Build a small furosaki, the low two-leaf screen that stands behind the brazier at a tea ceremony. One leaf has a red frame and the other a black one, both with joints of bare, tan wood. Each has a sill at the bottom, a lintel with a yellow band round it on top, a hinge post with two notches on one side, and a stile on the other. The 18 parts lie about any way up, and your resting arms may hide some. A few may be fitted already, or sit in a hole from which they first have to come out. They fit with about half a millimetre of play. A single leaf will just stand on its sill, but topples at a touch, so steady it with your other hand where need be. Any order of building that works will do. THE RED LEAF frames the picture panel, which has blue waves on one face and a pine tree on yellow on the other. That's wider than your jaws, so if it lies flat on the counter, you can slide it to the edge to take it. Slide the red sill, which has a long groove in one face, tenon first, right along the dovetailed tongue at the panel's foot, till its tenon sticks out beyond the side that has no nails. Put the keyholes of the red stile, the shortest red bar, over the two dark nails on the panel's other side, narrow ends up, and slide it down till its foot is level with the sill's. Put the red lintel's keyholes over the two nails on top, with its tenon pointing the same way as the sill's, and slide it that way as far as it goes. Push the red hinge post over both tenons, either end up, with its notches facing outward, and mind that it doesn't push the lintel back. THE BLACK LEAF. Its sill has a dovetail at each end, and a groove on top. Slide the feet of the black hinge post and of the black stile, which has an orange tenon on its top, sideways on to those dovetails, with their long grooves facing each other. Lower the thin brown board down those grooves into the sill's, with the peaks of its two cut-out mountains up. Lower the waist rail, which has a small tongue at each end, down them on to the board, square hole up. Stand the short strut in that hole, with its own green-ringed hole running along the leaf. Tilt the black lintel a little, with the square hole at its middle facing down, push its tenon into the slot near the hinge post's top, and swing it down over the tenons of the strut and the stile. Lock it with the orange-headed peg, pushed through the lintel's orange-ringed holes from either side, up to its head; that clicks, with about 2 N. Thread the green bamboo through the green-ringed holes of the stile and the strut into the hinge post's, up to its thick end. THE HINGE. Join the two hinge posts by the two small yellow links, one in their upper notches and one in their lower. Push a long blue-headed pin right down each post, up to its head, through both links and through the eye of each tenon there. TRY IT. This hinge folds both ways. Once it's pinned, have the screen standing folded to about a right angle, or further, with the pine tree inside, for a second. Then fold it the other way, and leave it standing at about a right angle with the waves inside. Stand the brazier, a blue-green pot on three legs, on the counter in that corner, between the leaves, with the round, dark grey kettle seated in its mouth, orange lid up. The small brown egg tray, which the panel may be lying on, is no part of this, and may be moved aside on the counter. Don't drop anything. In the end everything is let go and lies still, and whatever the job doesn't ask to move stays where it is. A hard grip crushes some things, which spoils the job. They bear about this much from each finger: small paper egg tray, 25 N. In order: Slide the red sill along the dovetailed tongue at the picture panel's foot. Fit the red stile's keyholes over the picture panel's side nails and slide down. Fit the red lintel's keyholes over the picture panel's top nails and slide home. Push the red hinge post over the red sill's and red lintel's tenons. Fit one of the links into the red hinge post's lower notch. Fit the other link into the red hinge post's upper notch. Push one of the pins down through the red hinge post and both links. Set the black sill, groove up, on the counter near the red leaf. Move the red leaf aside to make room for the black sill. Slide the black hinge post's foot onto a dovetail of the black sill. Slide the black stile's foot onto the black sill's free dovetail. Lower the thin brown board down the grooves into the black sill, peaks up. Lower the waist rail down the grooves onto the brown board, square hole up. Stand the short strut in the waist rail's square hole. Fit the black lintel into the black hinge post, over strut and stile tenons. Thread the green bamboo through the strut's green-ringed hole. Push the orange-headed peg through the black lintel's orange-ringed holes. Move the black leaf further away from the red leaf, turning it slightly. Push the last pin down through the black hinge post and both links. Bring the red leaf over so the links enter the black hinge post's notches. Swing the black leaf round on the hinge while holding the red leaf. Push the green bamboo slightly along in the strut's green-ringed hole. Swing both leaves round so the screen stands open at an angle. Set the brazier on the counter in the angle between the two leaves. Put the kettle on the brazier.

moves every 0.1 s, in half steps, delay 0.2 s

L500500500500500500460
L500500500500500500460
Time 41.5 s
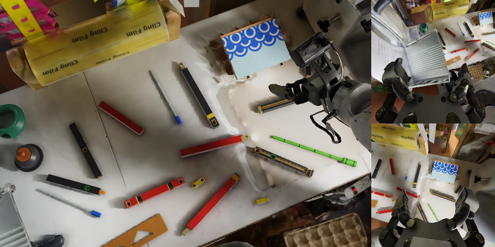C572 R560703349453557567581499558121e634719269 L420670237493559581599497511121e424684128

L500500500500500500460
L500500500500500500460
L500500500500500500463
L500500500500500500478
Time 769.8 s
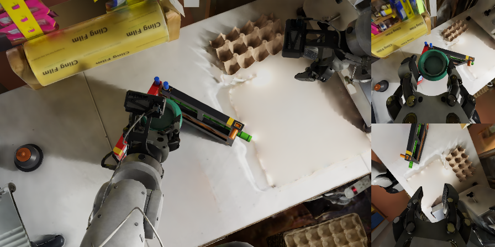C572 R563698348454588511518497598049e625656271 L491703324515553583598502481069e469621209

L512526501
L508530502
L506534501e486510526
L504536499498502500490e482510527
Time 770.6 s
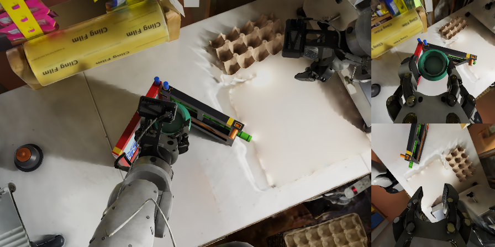C572 R563698348454588511518497598049e625656271 L495712325516553583598503479069e469624217

L496538499e484514527
L496534499e478514526
L500534498
L502534498
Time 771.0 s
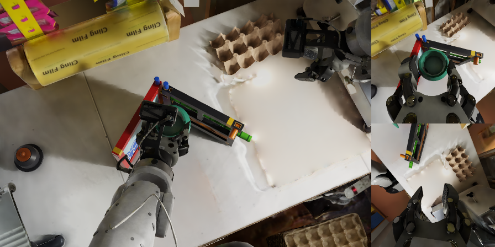C572 R563698348454588511518497598049e625656271 L495718325516553583598503479069e468627221

L500536498
L497536497
L496534499e480518524
L496534499e476518525
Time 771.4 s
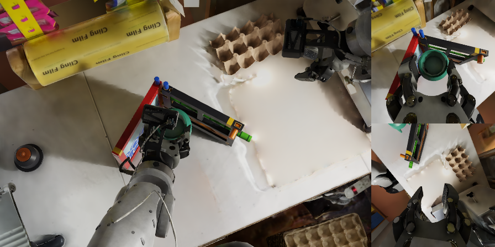C572 R563698348454588511518497598049e625656271 L496724325517553583598502479069e467629225

L502534498
L502532498
L500534500
L498532502
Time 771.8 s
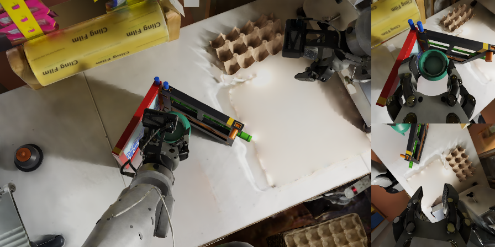C572 R563698348454588511518497598049e625656271 L496730325516553583598502479069e464632230

L498532500e478522524
L498530500e474522523
L500526500
L500522500
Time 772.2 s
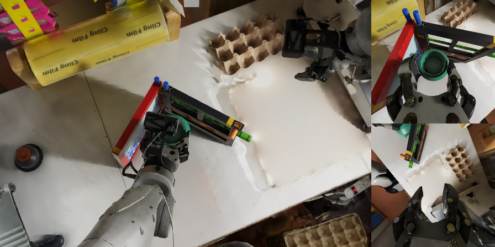C572 R563698348454588511518497598049e625656271 L495735325516553583598503479069e463636234

L498522502
L498522500
L498520500e482516515
L498514500e479514512
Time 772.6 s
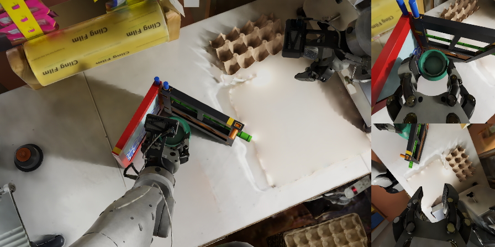C572 R563698348454588511518497598049e625656271 L496739326516553583598502479069e462639237

L500512500
L500512502
L500512502
L498514500
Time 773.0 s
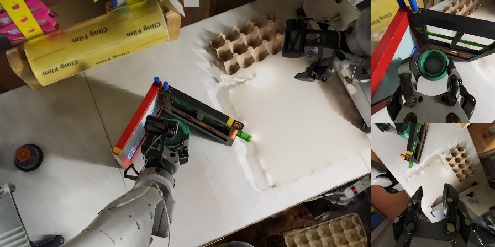C572 R563698348454588511518497598049e625656271 L495742326516553583598502479069e459641238

L498514500e486512509
L498514500e484514509
L500512500
L500512500
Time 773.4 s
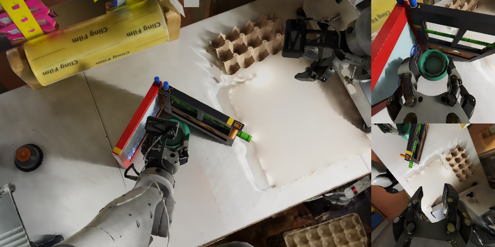C572 R563698348454588511518497598049e625656271 L495744326516553583598503479069e459643240

L498510502
L498512500
L498514500
L498514500
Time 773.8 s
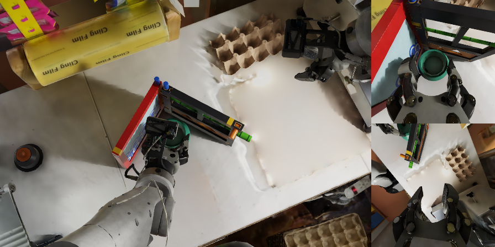C572 R563698348454588511518497598049e625656271 L495745326516553583598502479069e457644241

L498510500e486512507
L498506500e487510505
L500504500
hold
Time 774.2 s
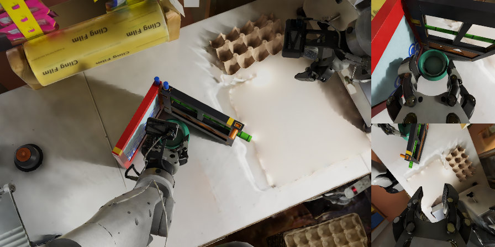C572 R563698348454588511518497598049e625656271 L495747326516553583598503479069e457646242

L500504498
L500504498
hold
hold
hold
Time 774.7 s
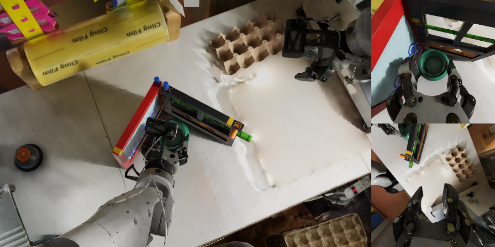C572 R563698348454588511518497598049e625656271 L495747326516553583598503479069e456646242

hold
L500504500
L500508500
L500506500
L500506500
L500510500
L498510500
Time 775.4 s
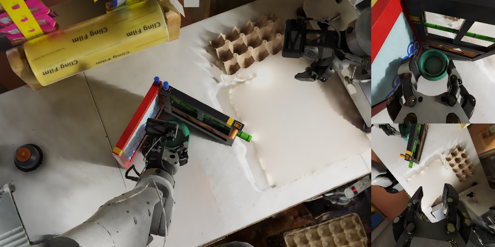C572 R563698348454588511518497598049e625656271 L495748326516553583598502479069e456647243

L498510498
L497510495e491506502
L497510495e491506502
L497510495
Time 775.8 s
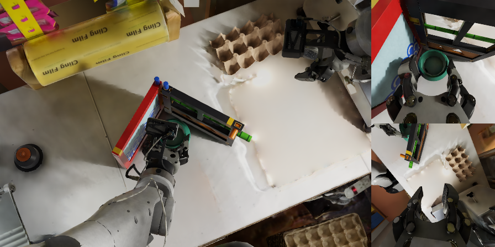C572 R563698348454588511518497598049e625656271 L495748327517552584598502479069e456647243

L497510495
L497508495
L497508495
L497508495
L497508495
L497508495
L497508495
L497508495
L497508495
L498504498
L500500500500500500490
L500502500500500500514
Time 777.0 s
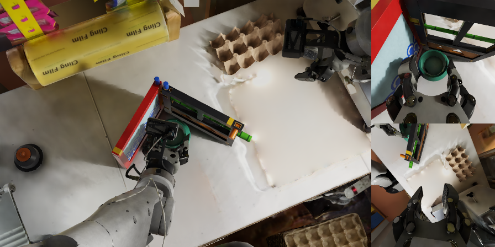C572 R563698348454588511518497598049e625656271 L495748327517552584598502479069e455648243

L500502498500500500512
L500500498500500500509
L500498500
hold
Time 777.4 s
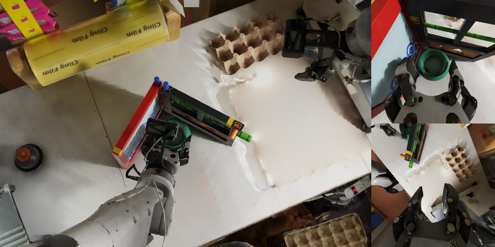C572 R563698348454588511518497598049e625656271 L495749327517553583598502479079e455648243

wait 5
L500486500
L500474500
L500468502
L500468500
L500468498
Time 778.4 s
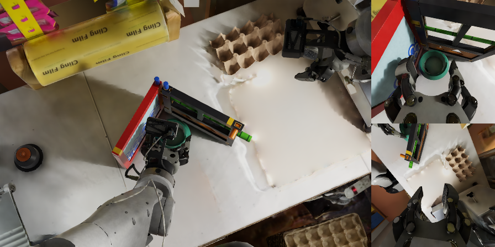C572 R563698348454588511518497598049e625656271 L495746327517553583598502479079e454646242

L502468500
L502468500
L502468498
L502480498
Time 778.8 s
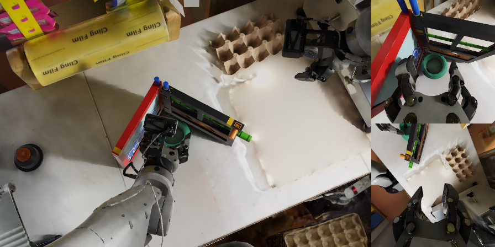C572 R563698348454588511518497598049e625656271 L495740327516553583598502479079e454642238

L502480500
L500474498
L502466500
L502468500
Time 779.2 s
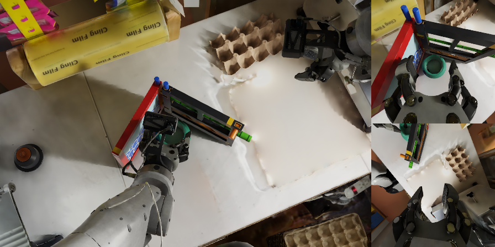C572 R563698348454588511518497598049e625656271 L495735326516553583598502479079e454639236

L502468498
L500468498
L502468500
L502468500
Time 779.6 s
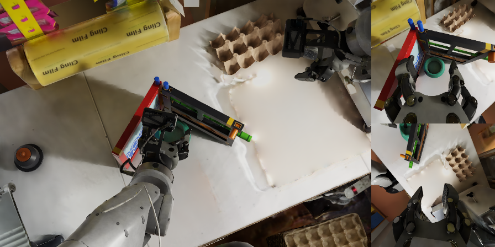C572 R563698348454588511518497598049e625656271 L495729326516553583598502479079e453636232

L502478500
L496480499
L493478496498498500500
L490470498500496500500
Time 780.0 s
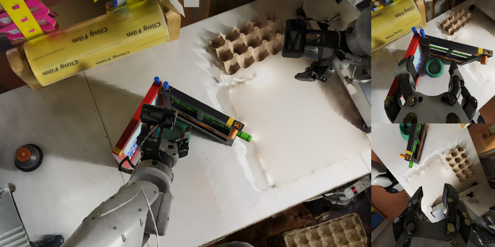C572 R563698348454588511518497598049e625656271 L495724326517553583598502479079e453633228

L492468498
L490470498500496498500
L490470498
L491472496498496500500
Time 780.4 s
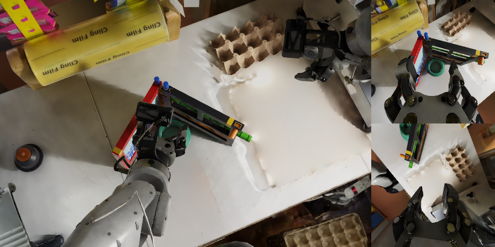C572 R563698348454588511518497598049e625656271 L493719326515553584598502481079e452631225

L484478497498494500500
L478484497500492500500
L472490496498492500500
L470492496498492500500
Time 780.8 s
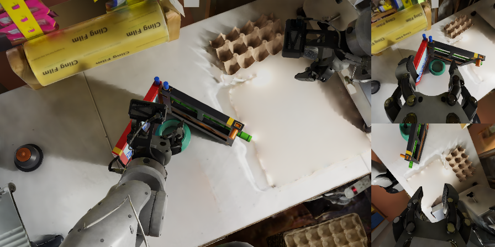C572 R563698348454588511518497598049e625656271 L490714325512553584599501485079e450629221

L472492496500492498500
L472496496498492498500
L470498496498490500500
L468498495498490500500
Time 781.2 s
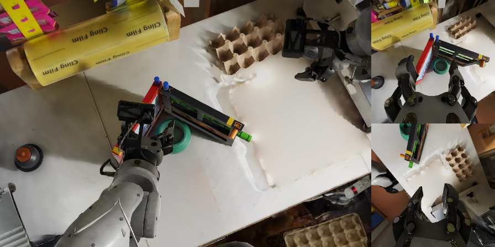C572 R563698348454588511518497598049e625656271 L485713324508554584600501490079e449628219

L470498496498492500500
L472498498498492500500
L472500496498490500500
L470500496498490498500
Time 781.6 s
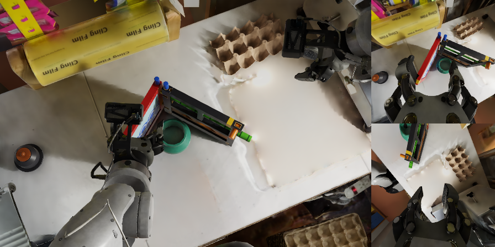C572 R563698348454588511518497598049e625656271 L479713323503555584600500496079e447627217

L470498496500490498500
L468498495500490500500
L472498496498492500500
L472498496498492500500
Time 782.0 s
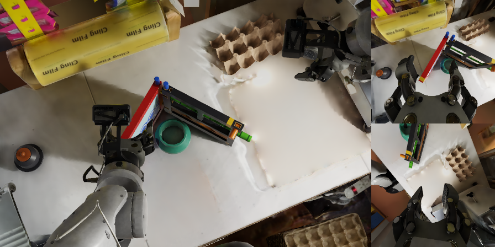C572 R563698348454588511518497598049e625656271 L473713323498555583600499503079e446627215

L470498496498490500500
L468498495498490498500
L468498495498490498500
L472500496498492500500
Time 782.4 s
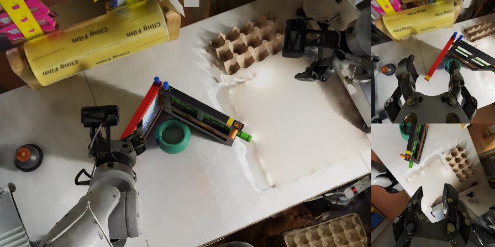C572 R563698348454588511518497598049e625656271 L467713322493556582600499509079e445627214

L474500496498492500500
L470500496498490500500
L468498495498490498500
L468498495498490498500
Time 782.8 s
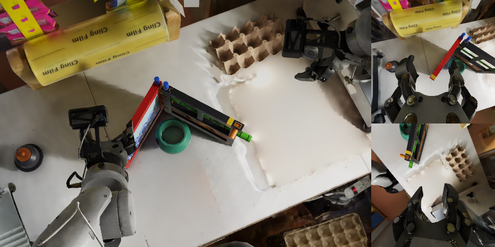C572 R563698348454588511518497598049e625656271 L462713321488557581599499515079e444627213

L470500496498490500500
L472502496498488500500
L472502498498488498500
L470502497500488498500
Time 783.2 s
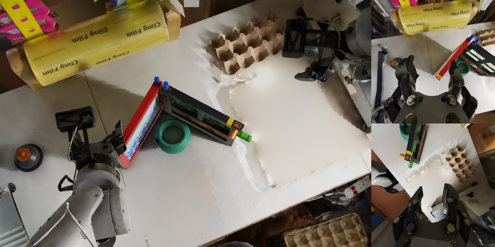C572 R563698348454588511518497598049e625656271 L456713320483559579597498523079e442627212

L468502497498486500500e506498501
L472506496498488500500e507498504
L474506498498486500500
L472508498498482498500
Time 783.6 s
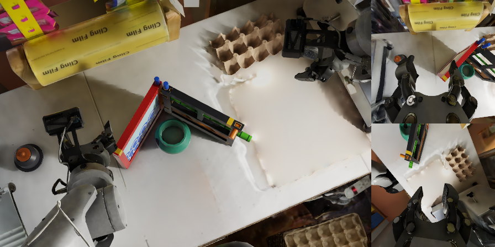C572 R563698348454588511518497598049e625656271 L450714319476560577595497531079e442627212

L473510500497482497500
L474514498496482499500
L484510500498488500500
L484510499498488498500
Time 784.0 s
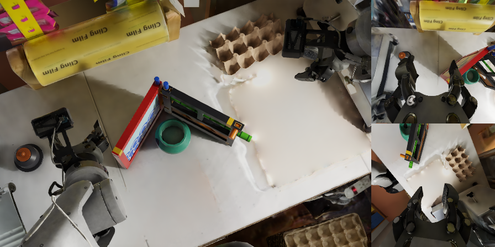C572 R563698348454588511518497598049e625656271 L444715318468561572590497543079e443627214

L478510499498484498500
L476512499496482499500
L476514499496482499500
L485508501498488498500
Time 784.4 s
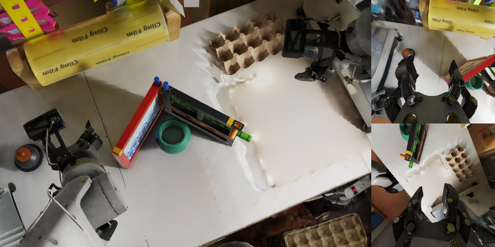C572 R563698348454588511518497598049e625656271 L440717318461563567585497553079e443628216

L484510500498488498500
L476510499498484500500e521500515
L474514498496482499500e527500518
L472512498496482499500
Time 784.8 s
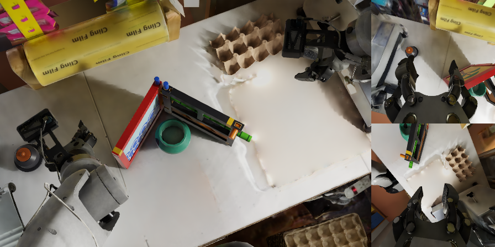C572 R563698348454588511518497598049e625656271 L436719317455565561579497562079e444629219

L482508500498488500500
L482508500498488500500
L478510499498484498500e525502516
L472514498498482498500e531504519
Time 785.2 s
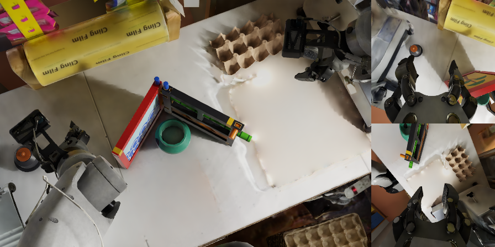C572 R563698348454588511518497598049e625656271 L431722317449566555572498570079e448630222

L472512498496482499500
L482508500498488500500
L484510500498488500500
L478514497498486500500e525508518
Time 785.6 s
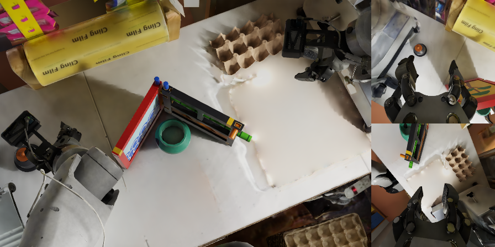C572 R563698348454588511518497598049e625656271 L426724316443568547563498578079e452631225

L474516498498484500500e528508521
L472516496498484500500
L480512498498488500500
L484516499498492500500
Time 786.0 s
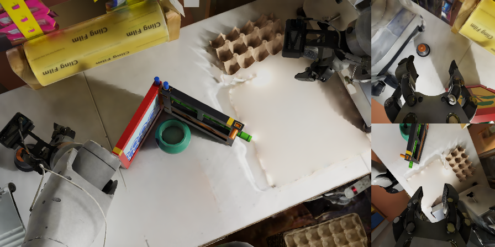C572 R563698348454588511518497598049e625656271 L422726315439569540554499584079e455632228

L484520500498492500500e521510517
L482526498498492500500e522512519
L482524498500494500500
L482522496500494500500
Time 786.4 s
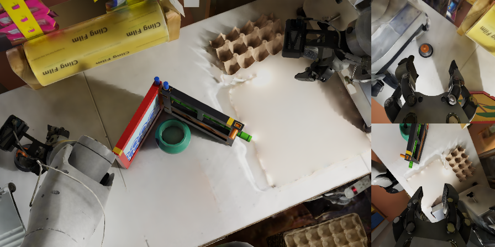C572 R563698348454588511518497598049e625656271 L418730315437570535549500587079e456635231

L484522497
L486524497500496500500
L486528497
L486528497498498498500
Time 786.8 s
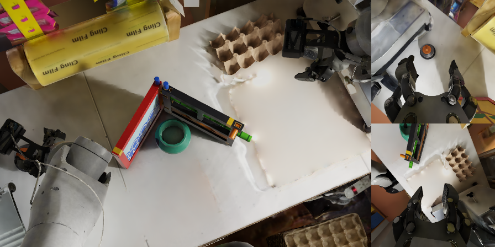C572 R563698348454588511518497598049e625656271 L415734314436570533546500589079e456637234

L486524497
L486524499500498500500e503512513
L488524497e505514513
L488524497500498500500
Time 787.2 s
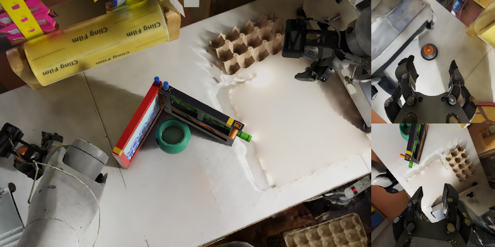C572 R563698348454588511518497598049e625656271 L412739313436570532544500590079e455639236

L488520497
L490520498500496500500
L490516498
L494514499
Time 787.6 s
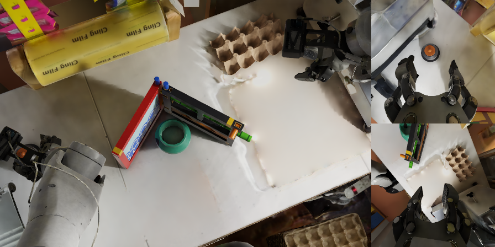C572 R563698348454588511518497598049e625656271 L410744313436570531543500590079e455642238

L494512501
L494512501
L494510501
L494510501
